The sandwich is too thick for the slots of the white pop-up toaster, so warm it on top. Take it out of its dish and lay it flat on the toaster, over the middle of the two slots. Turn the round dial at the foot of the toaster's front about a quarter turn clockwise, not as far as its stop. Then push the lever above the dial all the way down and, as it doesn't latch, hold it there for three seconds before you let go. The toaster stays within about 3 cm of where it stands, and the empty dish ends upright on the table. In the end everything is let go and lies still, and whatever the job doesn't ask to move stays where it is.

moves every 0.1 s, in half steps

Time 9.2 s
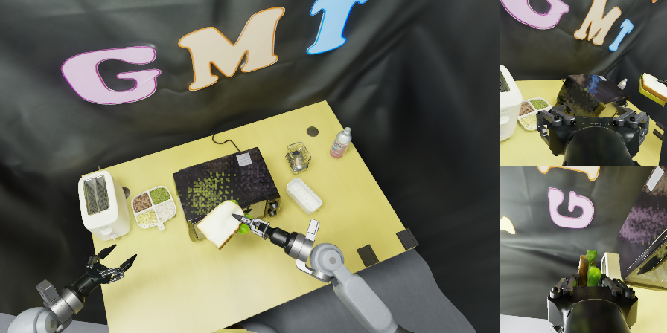C562 R489747339411506546513598512033e614764239 L412763320557527577578452459102e381738172

L632482524496502436500e502544520
L631478520493504436500e502546523
L624474515491504436500e501544526
L617474510486504437500e501542526
L613474506482506441500e503540527
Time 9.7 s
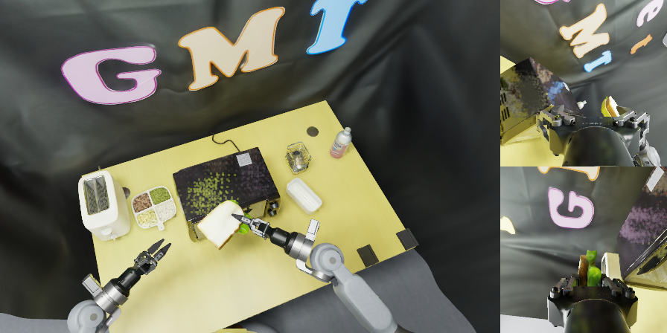C562 R489747339411506546513598513033e614764239 L444757325566497575536413466102e382748178

L606476501480508445500e501538528
L598478495479510449500e501534528
L588482493478512455500e501530526
L577484490481510464500e502526523
L563488489483510472500e502520517
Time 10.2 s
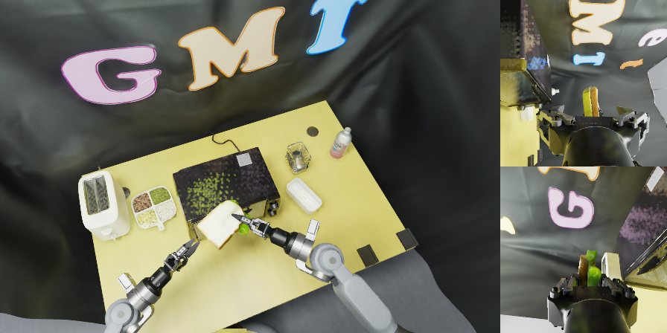C562 R489747339411506546513598513033e614764239 L466753324568484572495402483102e382756184

L547488490487508479500e501514513
L527492494495504488500e500510508
L511496498e501504504
hold
hold
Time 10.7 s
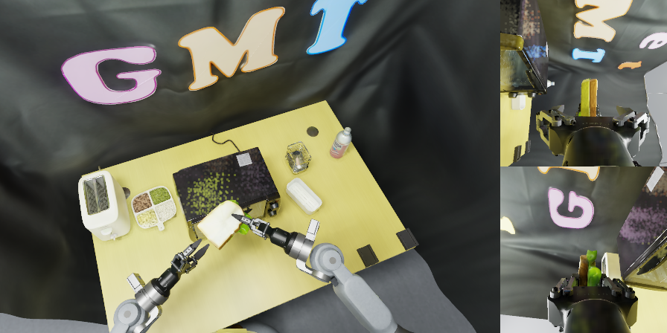C562 R489747339411506546513598513033e614764239 L471751323568482571487402487102e382758186

hold
hold
L508498509499500499482
L515496516499500499482
L516494518500500500487
L509496510e488504519
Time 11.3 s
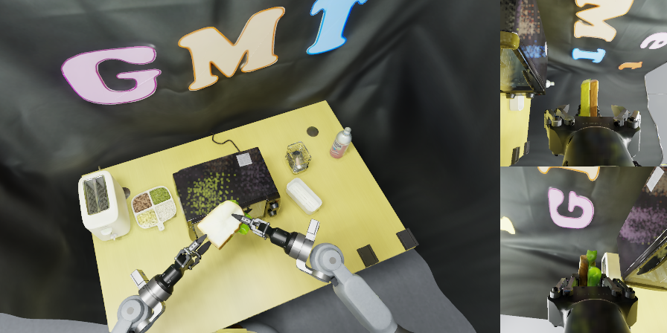C562 R489747339411506546513598513033e614764239 L473751326568482571487402487084e382761189

L508498506500500500481e488500516
L511498506500502500481
L510498508500502500487
L507500507
L507500507
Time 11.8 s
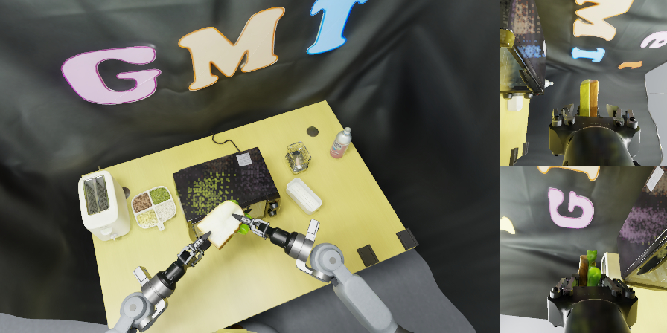C562 R489747339411506546513598513033e614764239 L475750327569482570487402487066e381762193

L507500507
L507498507
L504500504
L501500501499500499460
L500502500497498500460
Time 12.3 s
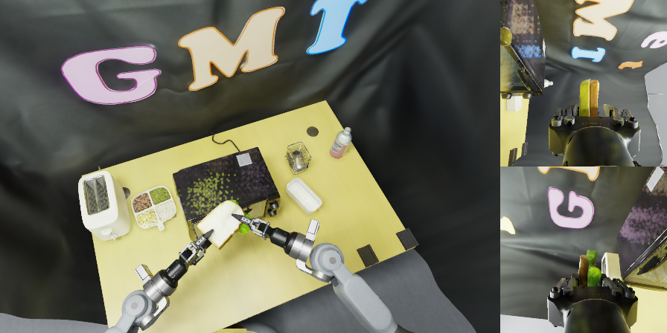C562 R489747339411506546513598512033e614764239 L476750329569482571487402488046e382764194

L500502500499498501460
L501498499500500500463
L501498499501502499468
L501498499500502500468
L501498499500500500469
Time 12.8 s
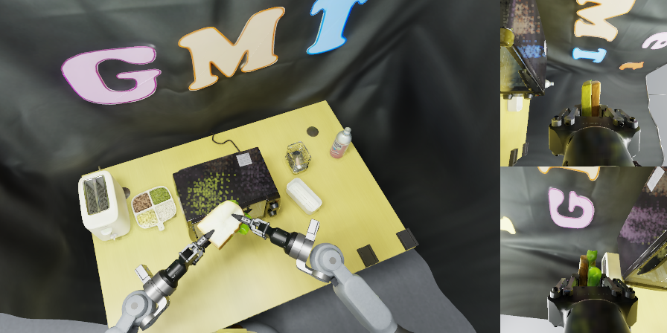C562 R489746339411506546513598513034e614764239 L476750329568482571487402488032e382764194

hold
hold
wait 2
R501502501500500500540
R501502501500500500540
R500502500499500501540
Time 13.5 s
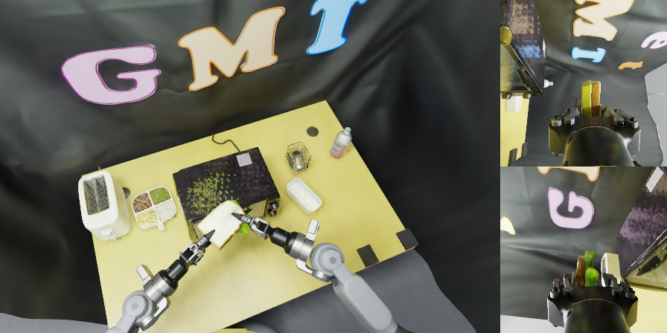C562 R489747340411506546513598512064e614764239 L476749328568482571486402488032e382764194

R499498499499500501522 L499504501
R499498499500500500509 L499504501
hold
hold
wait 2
R522498488
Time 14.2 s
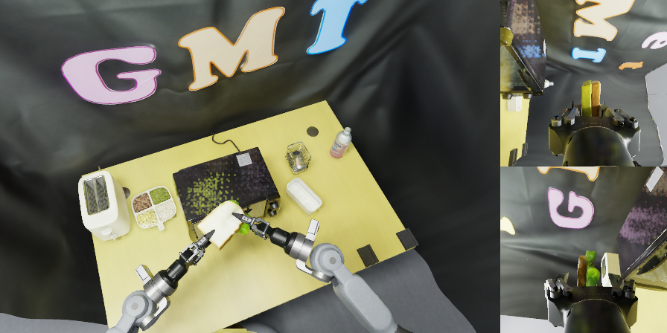C562 R490747339411506546513598512080e615762238 L476750328568482571487402488032e382764194

R547498477
R557498473
R550500474e551412464
R539502478e547412477
R531506483
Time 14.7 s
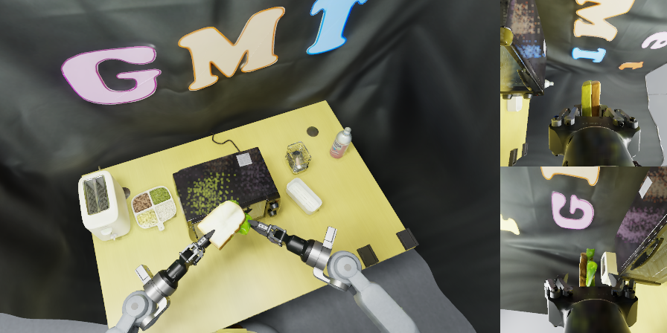C562 R501746333411506546513598513080e625745229 L476750328568482571487402488032e382764194

R520502490
R516500491
R516500491e519448497
R515500492e520444501
R512502492
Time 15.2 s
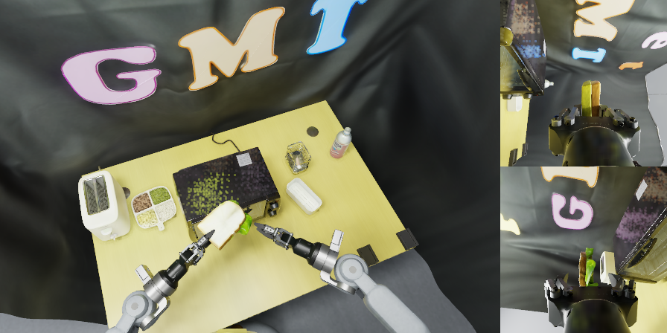C562 R506746331411506546513598512080e629734227 L476750328568482571487402488032e382764194

R510500493
R512500495
R512500495e510462502
R509500495e510460505
R504504496
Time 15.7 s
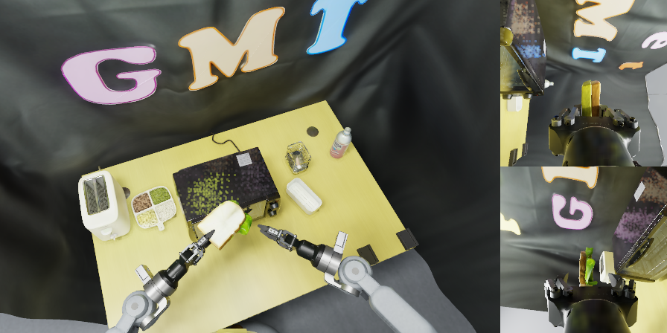C562 R508746330411506546513598512080e631727226 L476750328568482571487402488032e382764194

hold
hold
hold
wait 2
L494502508500498503490e501502501
L479512527498492507490e504508507
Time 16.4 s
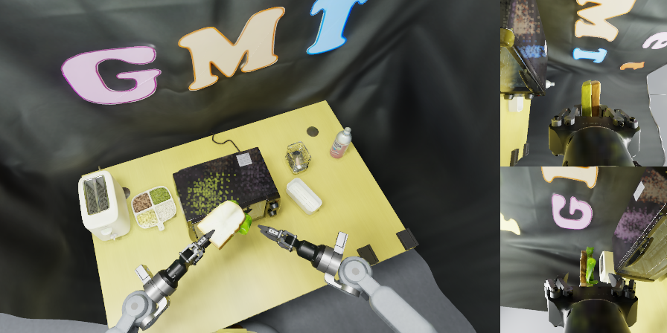C562 R508746330411506546513598512080e631726226 L476750329568483571487402488032e382764194

L454522557498484515490e509518513
L429530583496476520490e516528521
L398532602494468524490e520534528
L371534614490462525490e522538534
L342528618489456523490e525540540
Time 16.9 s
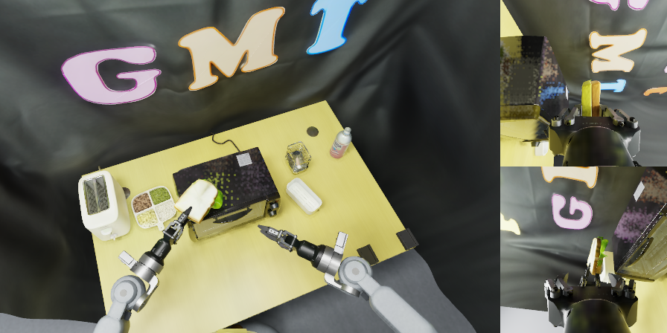C562 R508746330411506546513598512080e631726226 L455760350551500586508400494032e386771199

L317524611485452519490e527542545
L298520595481448515490e530542548
L289514577481446509490e531540553
L292512553480448502490e531538555
L302516531479450495490e531534555
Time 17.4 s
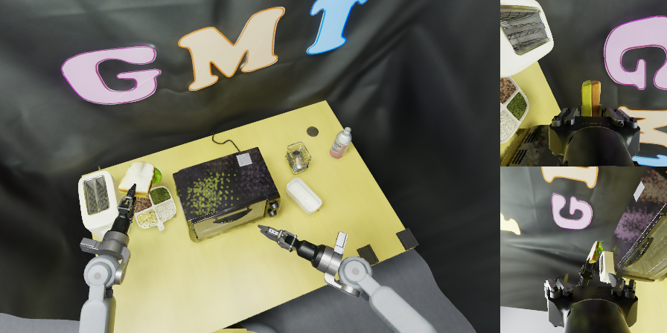C562 R508746330411506546513598512080e631726226 L399768373503523597515404523032e394782213

L321516510479454489490e528528555
L347520495481460485490e526524552
L375520486485466484490e523520547
L405520484487472485490e519514539
L433514485491480487490e512510532
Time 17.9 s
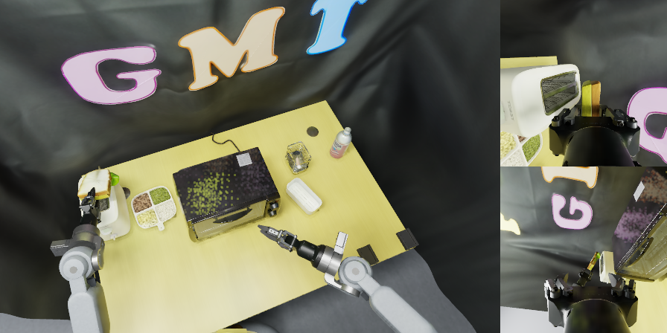C562 R508746330411506546513598512080e631726226 L367774371478540589495408539032e400787223

L462504491495488491490e507506520
L483500496499494496490e502502509
L496494501
L497496500
hold
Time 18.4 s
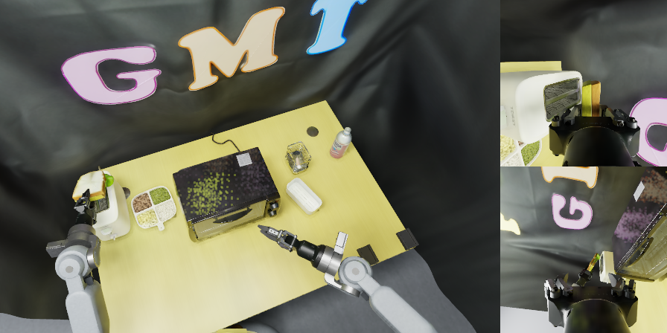C562 R508746330411506546513598512080e631726226 L363775369475542587489409541032e401788226

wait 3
L499502501
L499506501
L499512499
L500510500
L500510500
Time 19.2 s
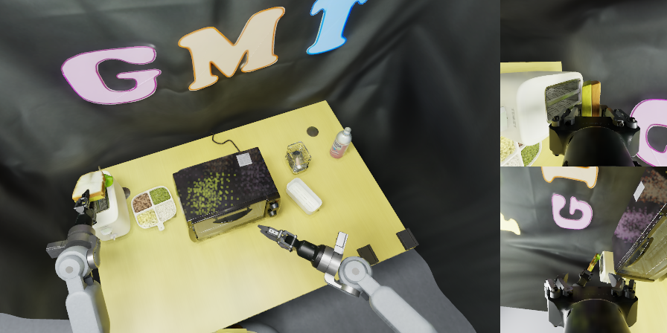C562 R508746330411506546513598512080e631726226 L362776369475542587489409540032e402788225

L500510500
L501514499
L501512499
L503510500499502501490
L501510501
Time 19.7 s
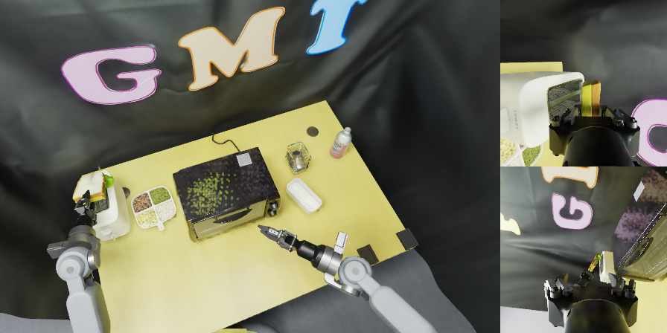C562 R508746330411506546513598512080e631726226 L362777370475542588489409540032e402788224

L500514500
L501510499
L503512500
L503512500
L503514500
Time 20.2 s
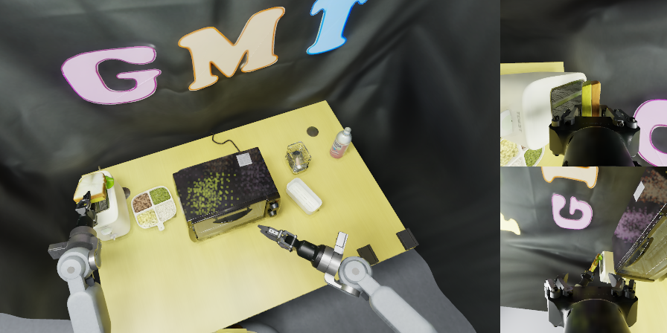C562 R508746330411506546513598512080e631726226 L362779370475541588489409540031e403788224

L503510500
L503512500
L503514500
L503518497
L503516497
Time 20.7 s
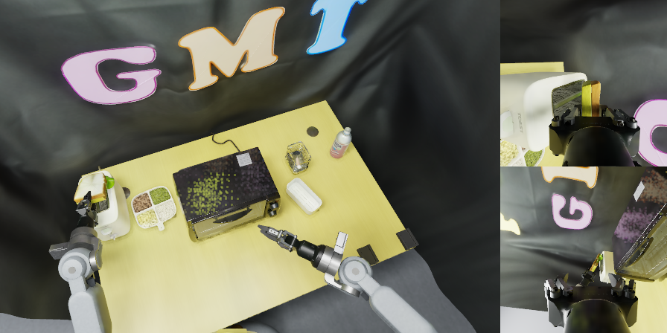C562 R508746330411506546513598512080e631726226 L362780370475541588490409539031e403788223

L503514497
L503512497
L503512497
L500500500500500500490
hold
L500498500
hold
L498494504497500500517
L497490508496500498517
L497498511493500498530
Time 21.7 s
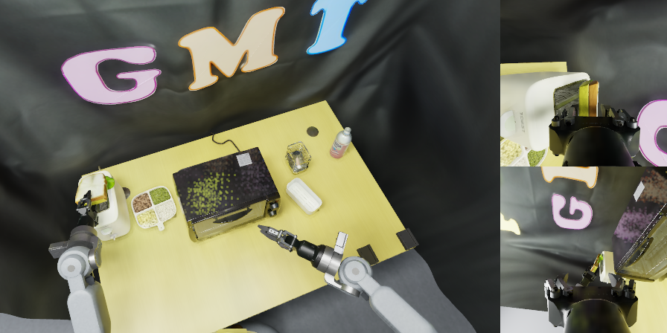C562 R508746330411506546513598512080e631726226 L362782370476544586489410543047e402788225

L495496512490500498521
L497502511488500495528
L495502512486500496519
L497504505487500498517
L500498500490500498509
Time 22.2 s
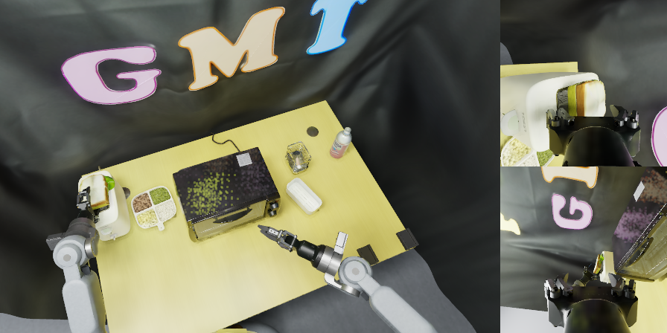C562 R508746330411506546513598512080e631726226 L361785371478556580486417554080e397786231

L503498489492498497505
L505494482493498498500
L508492474
L507490466
L513488451503500500495
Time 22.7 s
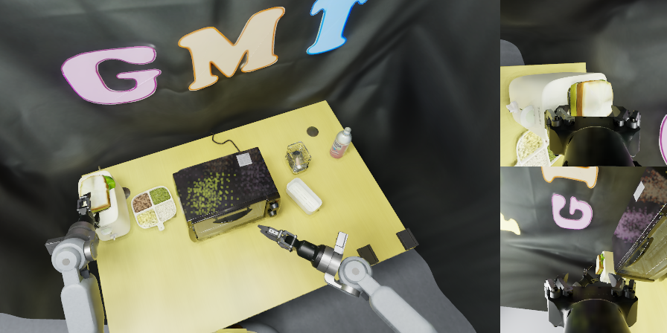C562 R508746330411506546513598512080e631726226 L363786365478561576484421559084e396785230

L517484441503500500495
L519484434504500502484e514496426
L519484434508500503486e524494416
L514486453508500503491
L517488453510502505479
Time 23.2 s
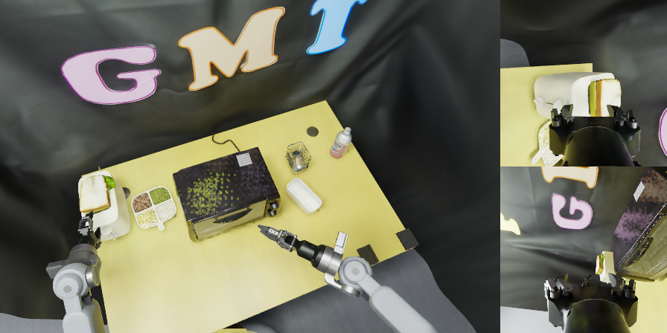C562 R508746330411506546513598512080e631726226 L368787348478558578485419556065e403785210

L517488441511504506481
L520496436508504506487
L517502450511508515493
L518514460511516525500e525450394
L513528475508520527500e498442411
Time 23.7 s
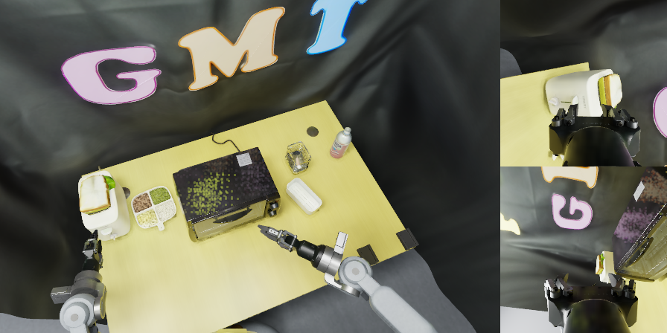C562 R508746330411506546513598512080e631726226 L372790335478548585501413550046e413778187

L512532492506520527500
L508534500506520524500
L510536499506520524500e474460465
L506538497506520527500e463458468
L507536499506520527500
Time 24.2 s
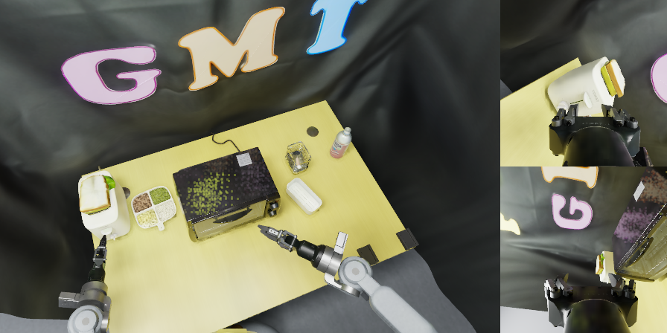C562 R508746330411506546513598512080e631726226 L374799335483539591532415542046e409768177

L508536500506520524500
L508536500506520524500
L507536499506520527500e468478497
L506536500506520527500e465480500
L505540503504518523500
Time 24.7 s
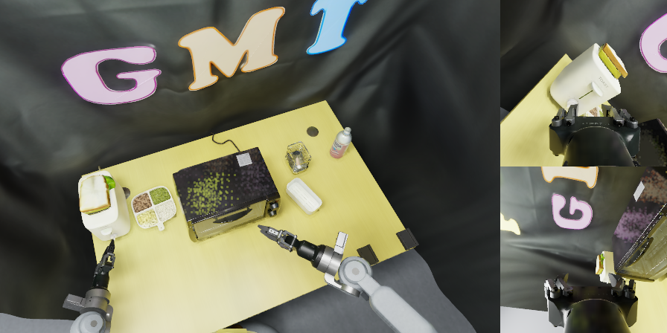C562 R508746330411506546513598512080e631726226 L377809334492531595558424530046e403764175

L503540506505514517500
L502532509504510513500
L500514508504506507500
L501506510
L501506513
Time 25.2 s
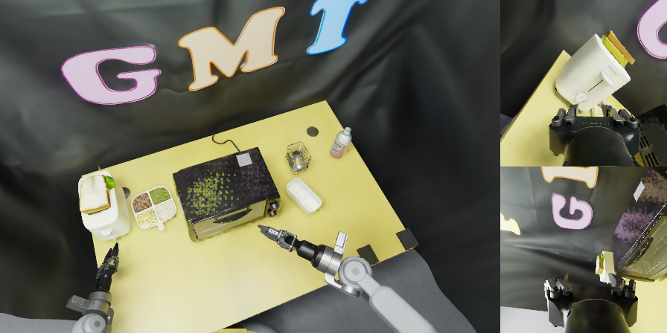C562 R508746330411506546513598512080e631726226 L377817334496530595565429525046e400764177

L504506513
L502502511503502503500
L501500510
L499498511
L501498513
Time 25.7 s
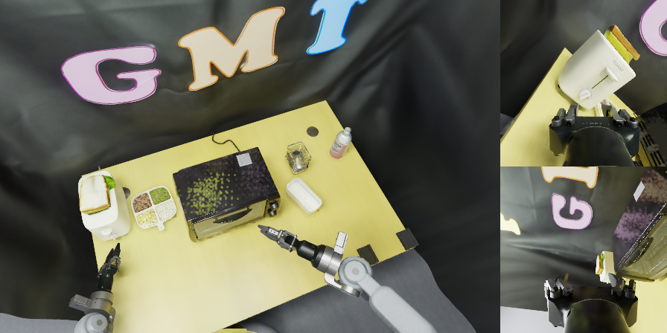C562 R508746330411506546513598512080e631726226 L377820335496530595566429525046e400766179

L502496511
L502496511
L501492510
L500490508
L501488507
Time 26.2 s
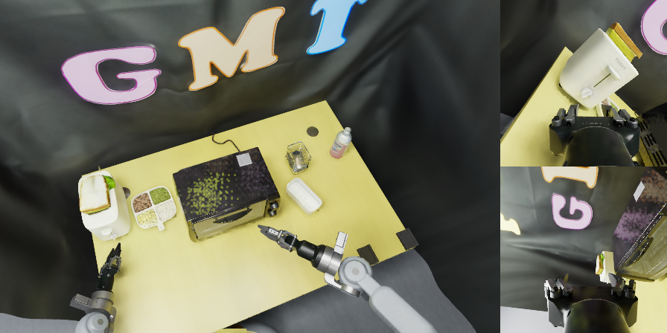C562 R508746330411506546513598512080e631726226 L377822336496530595566429525046e400766180

L501488507
L502486509
L502486509
L501488507
L501492504
L500496503
hold
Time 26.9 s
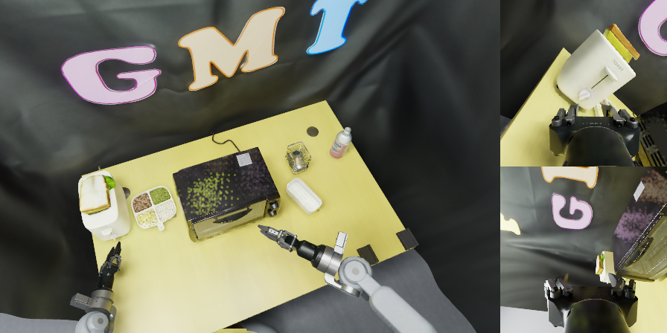C562 R508746330411506546513598512080e631726226 L377820336496529596566429524046e399767181

hold
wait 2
L488504519
L477508537
L480512534
L486518523
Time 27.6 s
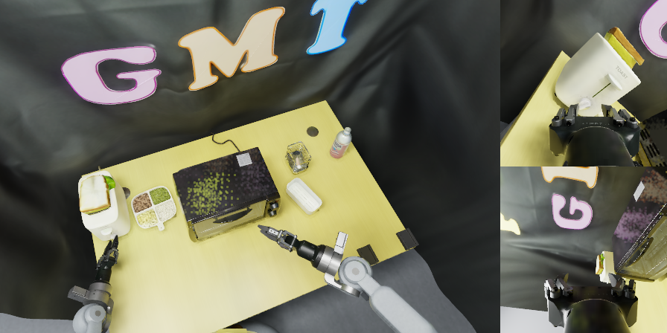C562 R508746330411506546513598512080e631726226 L374820343496528596567429523046e397769186

L490518519
L492516521
L497514511497502500460
L499508501499502501460
L499502501500500500466
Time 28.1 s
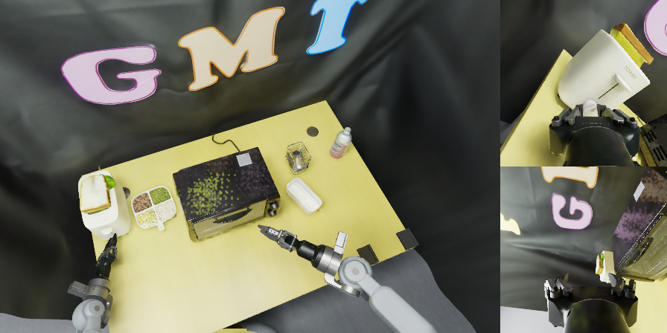C562 R508746330411506546513598512080e631726226 L372823346497529596567430523027e395771189

L501500501501500499473
L501500501501500499473
L501498501500500500473
L501498501497500508490
L501500501495500515490
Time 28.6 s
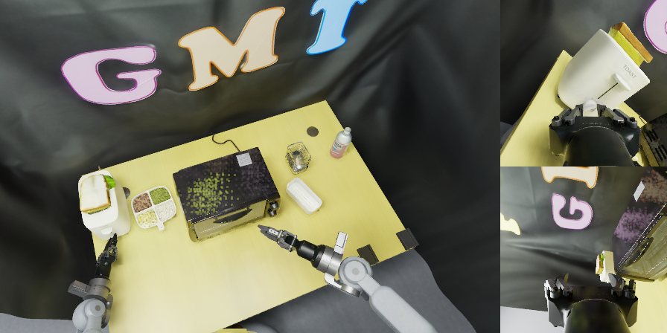C562 R508746330411506546513598512080e631726226 L372823346496529596569431524027e395771189

L501498501492500524490
L500498500489500529490
L501500499488500532490
L501500499488500535490
L501498499487500536490
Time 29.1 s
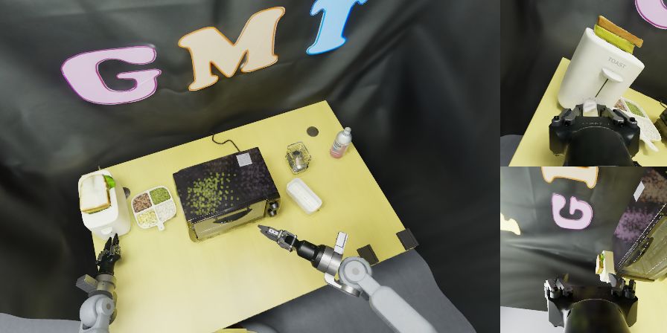C562 R508746330411506546513598512080e631726226 L372823346487536592584455529027e392768189

L500498500487500536490
L499500499487500536490
L499500499487500536490
L500500500487498536490
L500500500487498536490
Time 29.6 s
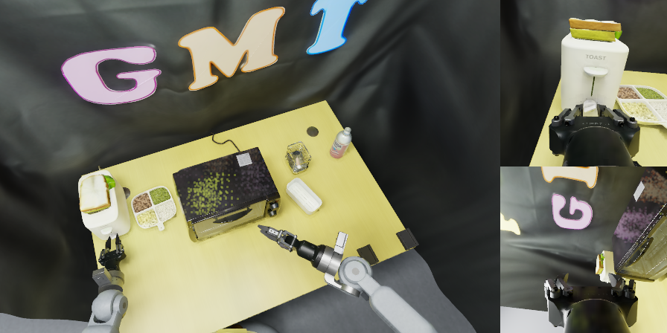C562 R508746330411506546513598512080e631726226 L372823346472541587594494533027e387767192

L499500499487500536490
L499500499487500536490
L499500499487500536490
L500500500487500536490
L500500500488498538490
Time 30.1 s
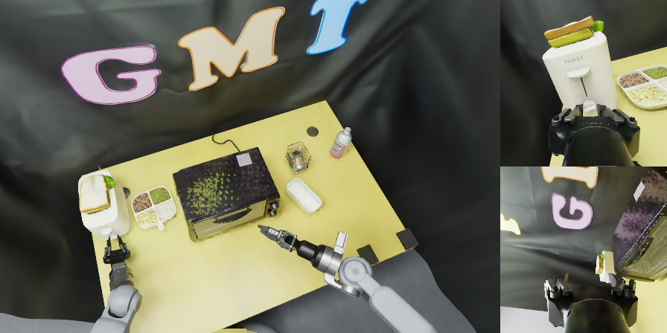C562 R508746330411506546513598512080e631726226 L372823346459539582590530531027e384768197

L500500500488498538490
L499500499487500536490e484504533
L497498500487500536490e483502534
L499498501488500535490
L499498501490500533490
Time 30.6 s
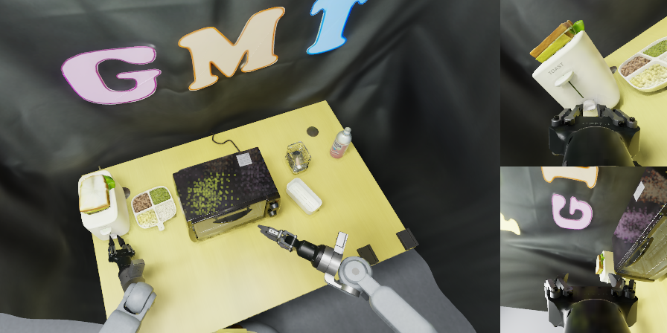C562 R508746330411506546513598512080e631726226 L372823346447533578575561526027e382770205

L499498501492500526490
L499498501492500521490
L499498501497500511519e491498516
L499498501500500503520e491496511
L499498501501500501517
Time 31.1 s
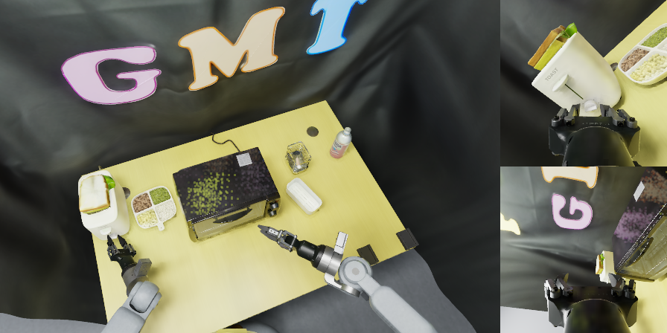C562 R508746330411506546513598512080e631726226 L371822346443529577567571523042e381771208

L500502500500500500506
hold
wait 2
L505500488
L510498475
L513488467
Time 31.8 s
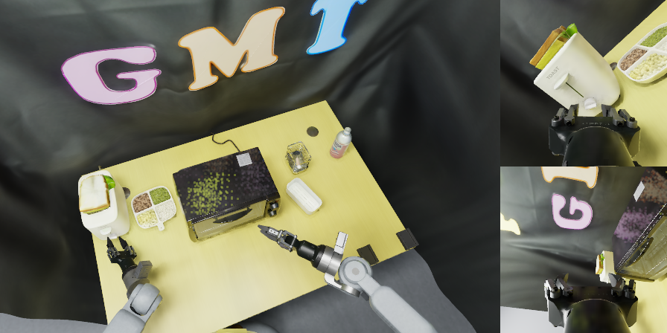C562 R508746330411506546513598512080e631726226 L373822343443529577567571523045e381770207

L512478468
L510468469e477472489
L509462471e471468491
L511474485
L505492493
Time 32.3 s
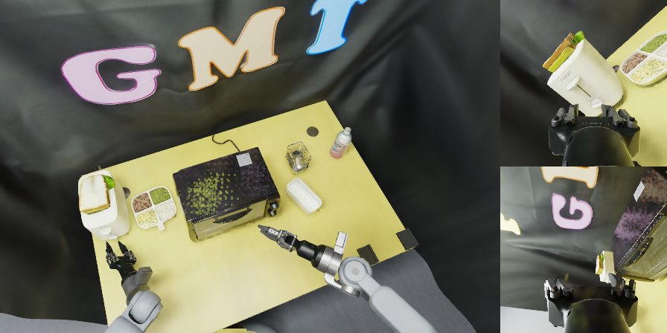C562 R508746330411506546513598512080e631726226 L375815338443529577567571523045e377765203

L499500496
L499500496
hold
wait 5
L500492500502498490495
L499484499503498479495
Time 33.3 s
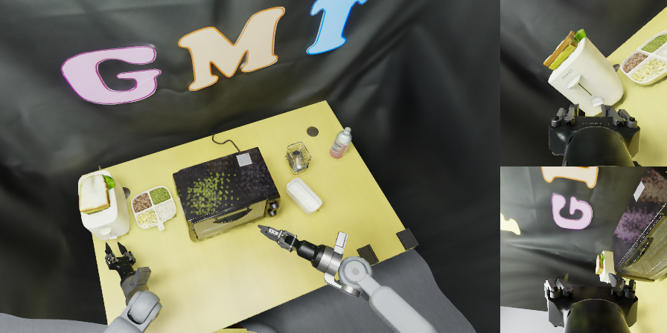C562 R508746330411506546513598512080e631726226 L375815337444532576570567524043e377764202

L503470500504498472490
L503464500506496468492e472464490
L504460502506496465488e468456491
L501458501507498466491
L503460500506498465488
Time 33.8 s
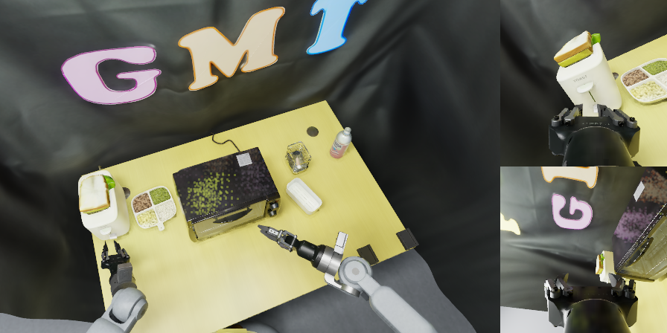C562 R508746330411506546513598512080e631726226 L375808336453546576587541528027e372755198

L501462499505496466491
L500458500507496466488e480456483
L502464496506496465491e478450482
L500460500506498468489
L500460500505498466493
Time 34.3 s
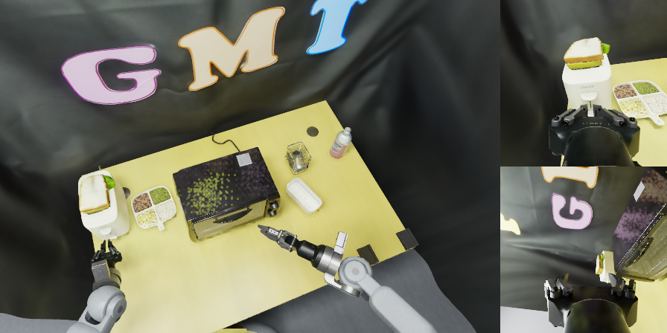C562 R508746330411506546513598512080e631726226 L376799335468556576594510532010e370747193

L486480526503496476495e484484512
L474494555504498486500e459482553
L476518545
L483536523
L497550508
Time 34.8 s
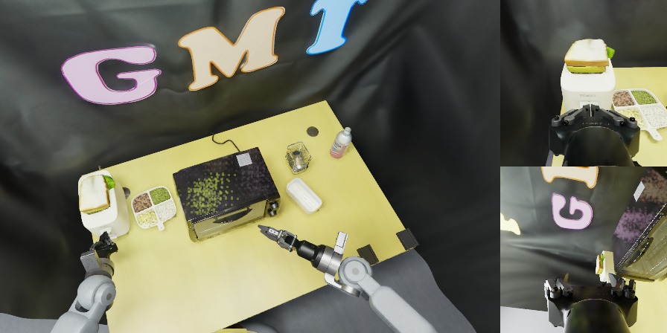C562 R508746330411506546513598512080e631726226 L373802343473558577594501533004e366746198

L496548504e492498515
L497532500e492494510
L497530497
L499534499
L499536499
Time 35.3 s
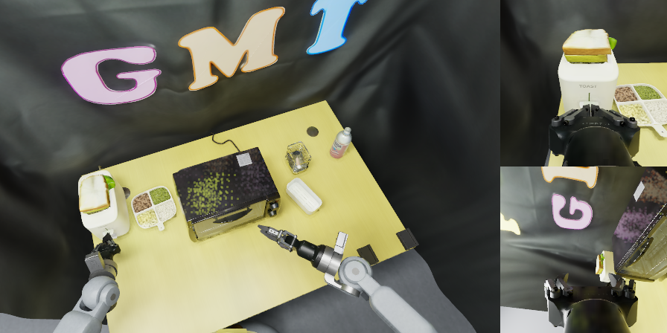C562 R508746330411506546513598512080e631726226 L373809344473557577594501533003e365746200

L499524499
L499520499
L499520499
L499520496
L499518496
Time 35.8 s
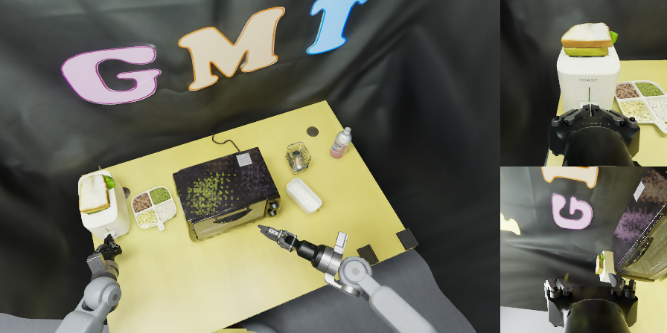C562 R508746330411506546513598512080e631726226 L372813344473557577595501533003e365747201

L499518499
L499518499
L499516499
L500516497
L500512497
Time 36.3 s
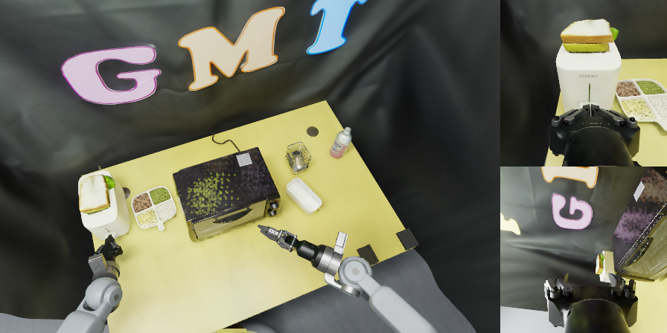C562 R508746330411506546513598512080e631726226 L372815344473557578594501533003e365747202

L499510496
L499510496
L499510496
L499510496
L499510496
L499510496
L499510496
L499510496
L499510496
L499510496
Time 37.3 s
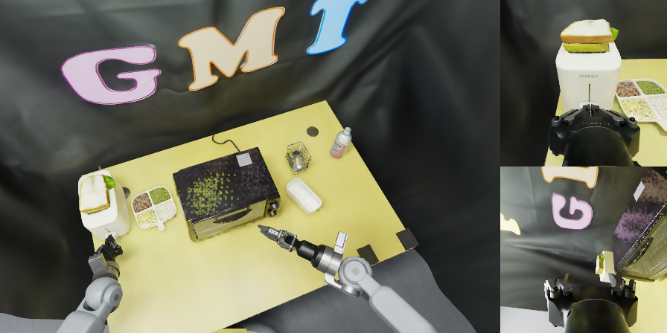C562 R508746330411506546513598512080e631726226 L372815344473557578594501533003e365747202

L499510496
L499510496
L499510496
L499510496
L499510496
